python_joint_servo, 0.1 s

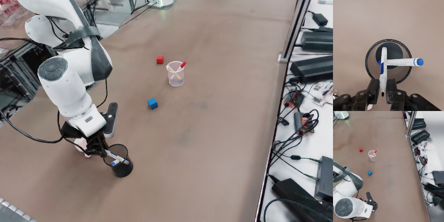R joints -25 19 -16 -117 7 135 -70, 458 -379 113, 0 0 -100, 44 -90 0, 11. Camera 902 -625 751, -36 57 -74, 90 43 -11
arm.servo_j([-0.428, 0.338, -0.274, -2.037, 0.126, 2.364, -1.217])
arm.gripper.move(0.011)

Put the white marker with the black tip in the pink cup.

arm.servo_j([-0.429, 0.321, -0.280, -2.034, 0.114, 2.341, -1.210])
arm.gripper.move(0.000)
